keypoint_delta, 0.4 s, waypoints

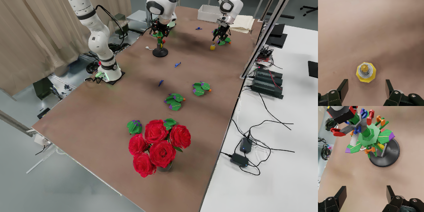R -22 601 1162, -24 87 44, 90 37 -23, 74. L 540 794 1375, -41 87 -26, -55 -1 83, 68. Camera 866, -2 80 60, 100 3 0

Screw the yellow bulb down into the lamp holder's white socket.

R499508500493497502498504494 L501509494499499497499498497
